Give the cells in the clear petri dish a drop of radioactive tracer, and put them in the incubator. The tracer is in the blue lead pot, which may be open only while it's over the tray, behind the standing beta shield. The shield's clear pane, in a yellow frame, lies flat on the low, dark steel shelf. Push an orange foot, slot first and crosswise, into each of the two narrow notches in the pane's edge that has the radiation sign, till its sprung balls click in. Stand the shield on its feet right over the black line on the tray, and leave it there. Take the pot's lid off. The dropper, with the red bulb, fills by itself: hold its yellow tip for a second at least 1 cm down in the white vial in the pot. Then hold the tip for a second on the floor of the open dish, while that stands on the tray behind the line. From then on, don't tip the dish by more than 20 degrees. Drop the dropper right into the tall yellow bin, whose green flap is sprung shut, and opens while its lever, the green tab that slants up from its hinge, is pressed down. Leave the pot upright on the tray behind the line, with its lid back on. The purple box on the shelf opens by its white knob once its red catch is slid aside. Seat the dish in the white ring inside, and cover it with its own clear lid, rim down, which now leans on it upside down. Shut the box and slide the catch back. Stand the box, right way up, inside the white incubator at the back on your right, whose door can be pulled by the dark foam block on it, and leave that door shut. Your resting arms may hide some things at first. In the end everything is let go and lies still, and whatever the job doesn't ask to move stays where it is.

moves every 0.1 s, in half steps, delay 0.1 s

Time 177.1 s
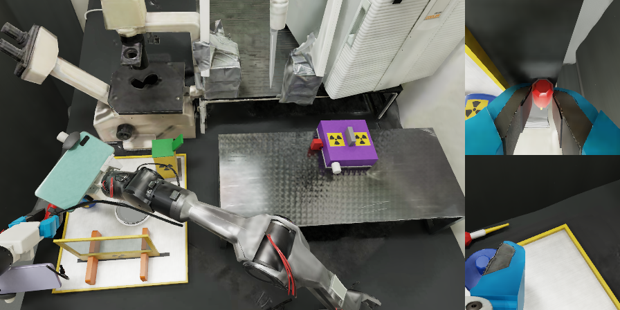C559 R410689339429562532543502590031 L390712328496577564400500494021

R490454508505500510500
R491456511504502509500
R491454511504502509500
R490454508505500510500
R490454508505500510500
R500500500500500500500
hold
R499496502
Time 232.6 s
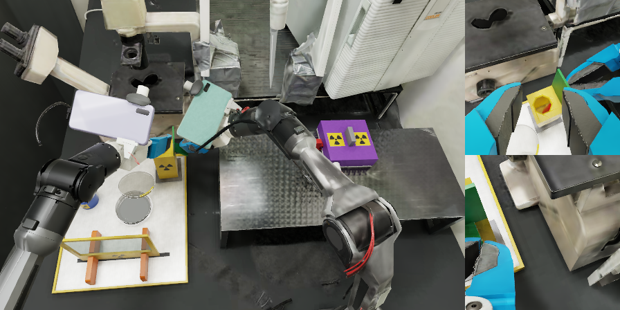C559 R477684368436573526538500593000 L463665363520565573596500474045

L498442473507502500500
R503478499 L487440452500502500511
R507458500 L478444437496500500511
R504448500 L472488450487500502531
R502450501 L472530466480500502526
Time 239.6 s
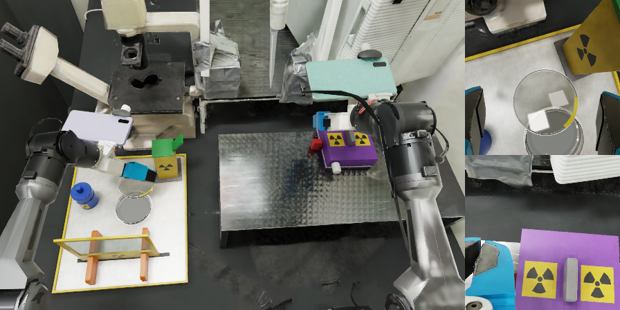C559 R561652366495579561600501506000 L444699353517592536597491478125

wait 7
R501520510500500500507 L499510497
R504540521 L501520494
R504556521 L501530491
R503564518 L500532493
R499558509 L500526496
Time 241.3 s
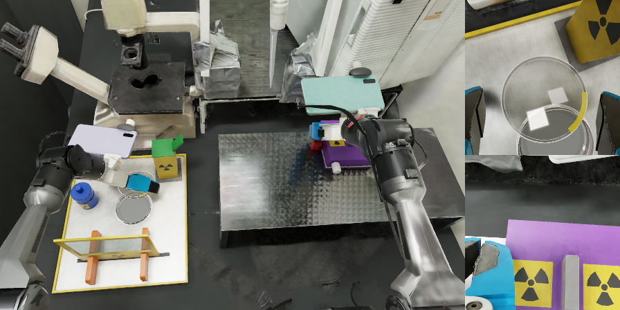C559 R562665369496579562600501505000 L444710349517593533597491477125

R495514478 L497492505504498500495
R494518475 L497490505504498500495
R494522475 L497490505504498500494
R493524472 L497490505504498500494
R496528469494498499500 L497490505504498500494
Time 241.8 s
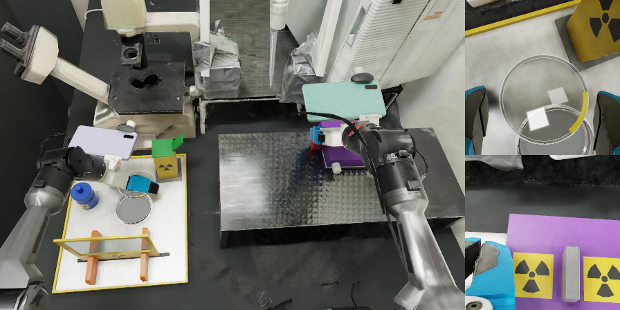C559 R562665367496577564600501505000 L444710349517593534597491477117

R495532466493498500500 L497490505504498500494
R496536465491498499500 L497494505503498499494
R497538463489498498500 L497498501503500499494
R496542460488498500500 L498502499500500500494
R496544457487498499500 L498500499500500500494
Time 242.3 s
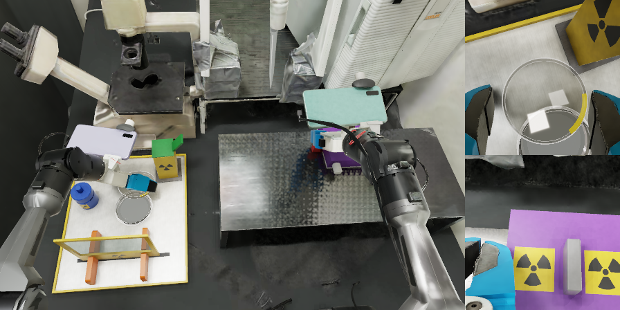C559 R562665365496575566600501505000 L444709350517592536597491477106

R497524470487498499500 L497500501500498500494
R497504482487498499500 L497500501500498500494
R496484491487498499500 L497500501500500500494
R496466502491500499500 L497500501500500500494
R503446495498500499514 L499482506500500500494
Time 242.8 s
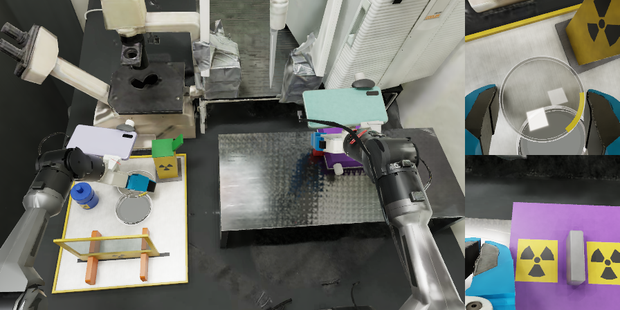C559 R562664363496577563600501505000 L444709350517592536597491477098

R510436483502498497509 L498464511500500500495
R523462455503498495528 L494448510501496498507
R530484432504498493524 L490444505499494497500
R527502425503498495513 L486454496497492498500
R525508421503496495513 L473448483501482494500
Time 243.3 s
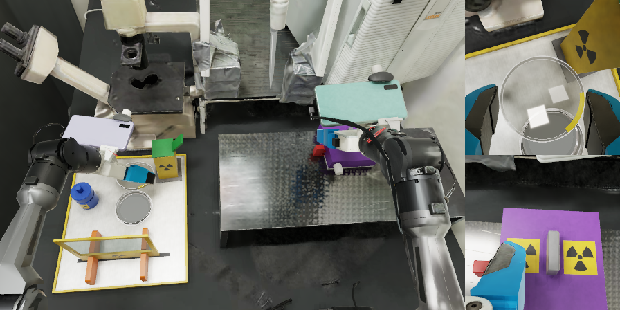C559 R567655358499575566600497504032 L445701352518591538597490478097

R523504418506496494512 L460444473504472490500
R514500436505496496506 L462454474505474491500
R506518452499498497500 L463454477506468487500
R501538463 L465452476506464483500
R499542471 L462446481508458479500
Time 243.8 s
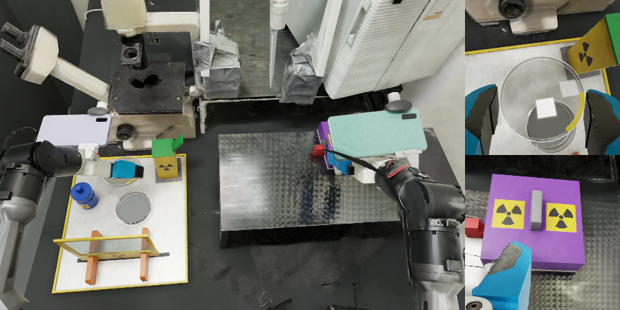C559 R572655346502572569600494504044 L439690350516588544599487491097

R499532483 L460442489509454477500
R494514494 L451448491509454477500
R491502499 L446454493507452476500
R491498499 L441460489506452478500
R491498499 L434462490508452479500
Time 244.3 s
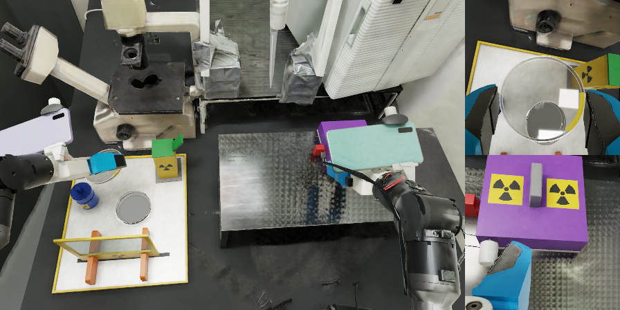C559 R573661342502574567600493504044 L430678347512583555594472521097

R491500499 L428466487508452479500
R491500499 L426468487508452479500
R491500499 L426468487510452480500
R491500499 L428468487511452479500
R491500499 L430466488511454479500
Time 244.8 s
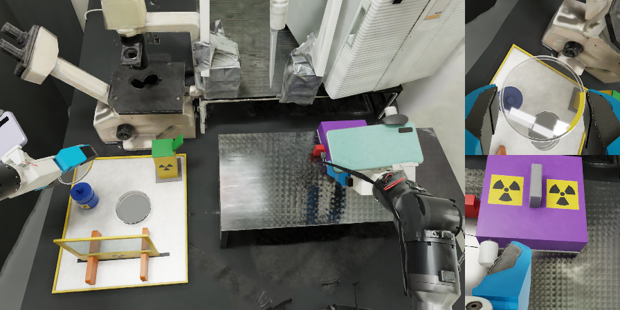C559 R573661342502574567600493504044 L415671344503579562578460548097

R491500499 L432464489513454480500
R493500500 L435464488513456480500
R496500500 L440464491513460482500
L453472492509468485500
L461476495508472486500
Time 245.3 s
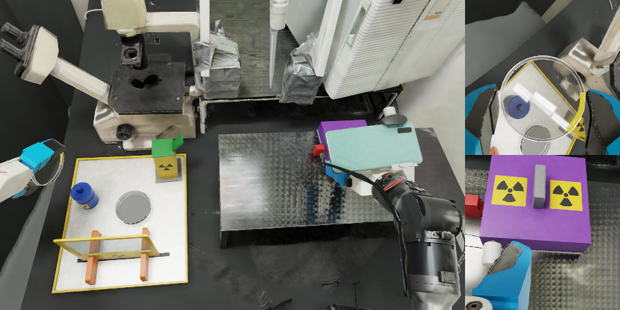C559 R572661342501574567600494505044 L403665341493574566556448564097

L465478495509476489500
L467478496508480491500
L471480498509484494500
L472482499506486494500
L477482500506486494500
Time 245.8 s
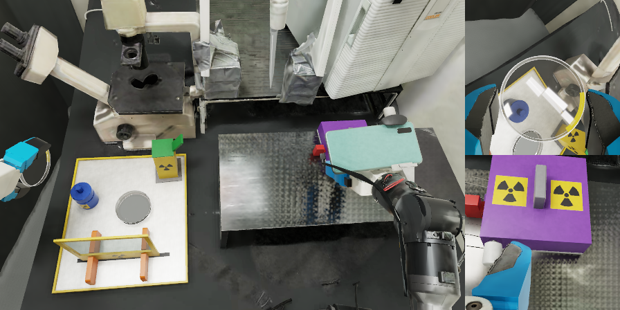C559 R572661342501574568600494505044 L397663339489573568544443569097

L483484501505488496500
L486486501505490496500
L484486499506492499500
L479486499506492499500
L479486499506490499500
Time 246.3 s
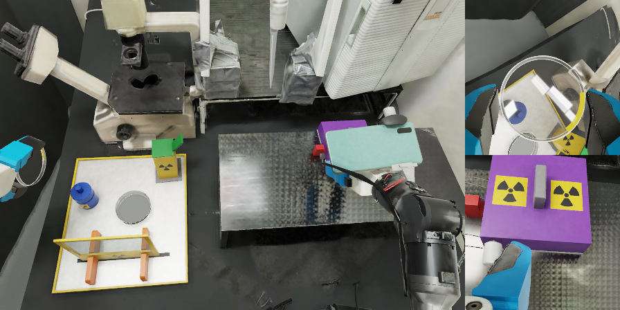C559 R572661342501574568600494505044 L396662339488572568539440570097

L484490499504492498500
L489492503504494498500
L490494501
L490494501
L490494501
L492494502
L492494502
L492494502
L492494502
L493494503
L493494503
L493494503
L494494501
L494494501
L494494501
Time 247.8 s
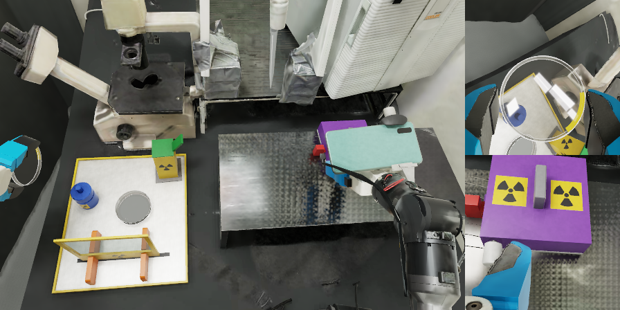C559 R572661342501574568600494505044 L394661339486571569537439570097

L494494501
L496494502
L496494502
L496494502
L496494502
L496494502
L498494503
L498496503
R490494520497498501495 L498494503
R480486540496498502495 L496496502
R471478562495498504494 L497496501
R469478573492498505494 L497496501
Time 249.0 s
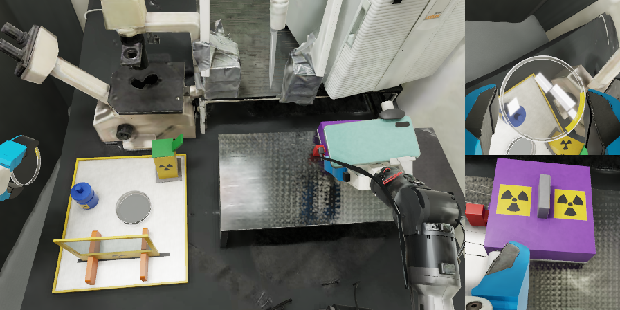C559 R570660346499574567600495506039 L394661339486571569536439570097

R468478574492498505494 L499496502
R467480573491498504494 L499496502
R467488573491498504494 L499496502
R468496574491498504494 L497496501
R479522557493498503494 L497496501
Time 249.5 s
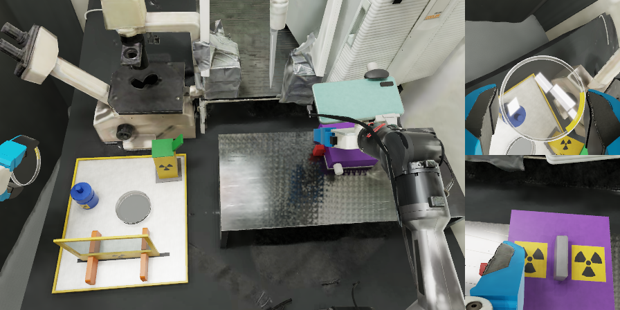C559 R564655360496577564600499508030 L394661339486571569536439570097

R488546539494498501494 L497496501
R493550519497500501494 L499496502
R494550510497500501494
R494538499497500501494 L499496502
R495526492500498500494 L497496501
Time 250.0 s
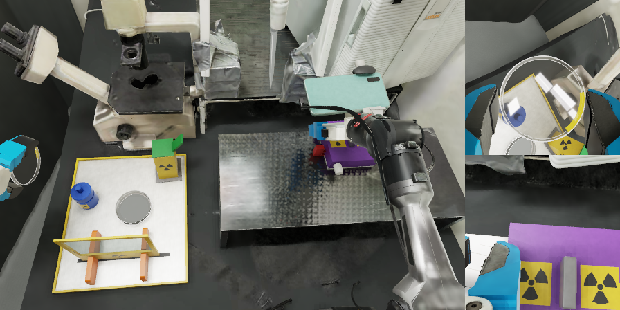C559 R563663368495578562600500508018 L394661339486571569536439570097

R496518488500498500494 L497496501
R497518482498500499494 L499496502
R498518480498500499495
R499520478496500500495
R502520478496500500495
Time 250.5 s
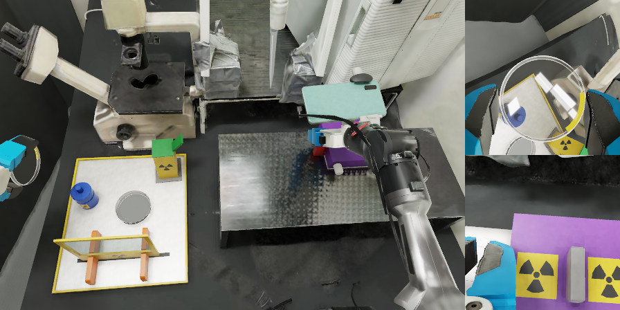C559 R562665366494578563600501509006 L394661339486571569536439570097

R501518479
R501516479
R504518479
R503520476
R504524474
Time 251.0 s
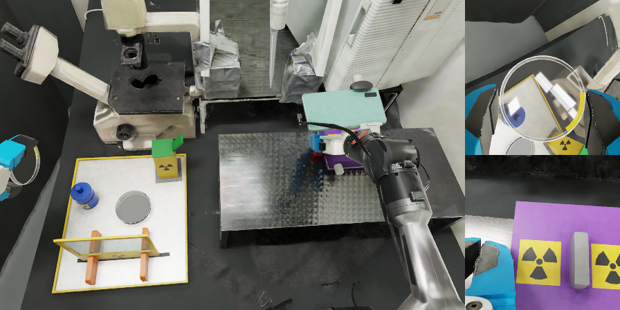C559 R562667363494577563600501509000 L394660339486571569536439570097

R503528472
R503530472494500499500
R503512480492500498500
R502494489491500499500
R499476497489500498500
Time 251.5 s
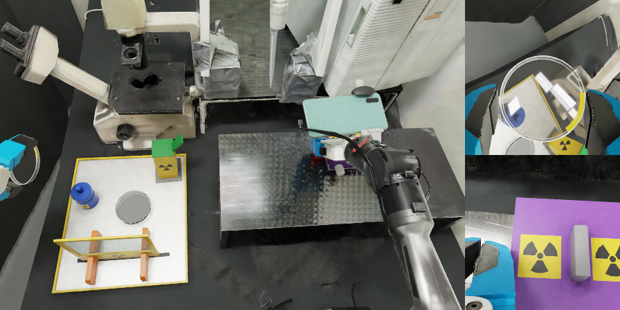C559 R562666361494576565600501509000 L394660339486571569536439570097

R499460509491500499500
R508444502499500497509
R515436491503500495509
R529462461505500491530
R539482437505500489526
